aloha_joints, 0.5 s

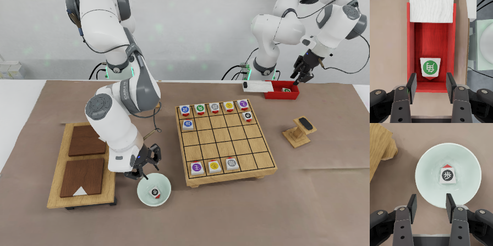R joints 14 34 1 -79 16 119 -30, 708 -157 112, 6 28 -96, 63 -76 -18, 44. L joints -28 -79 51 -168 38 97 75, 227 477 93, 0 -22 -98, -100 0 0, 44. Camera 1052 -54 873, -59 1 -81, 0 100 2
[-0.494, -1.383, 0.892, -2.927, 0.664, 1.684, 1.315, 0.50, 0.237, 0.589, 0.010, -1.373, 0.278, 2.071, -0.519, 0.50]

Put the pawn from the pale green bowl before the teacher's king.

[-0.494, -1.383, 0.892, -2.927, 0.664, 1.684, 1.314, 0.51, 0.306, 0.737, -0.039, -1.167, 0.149, 2.018, -0.471, 0.50]
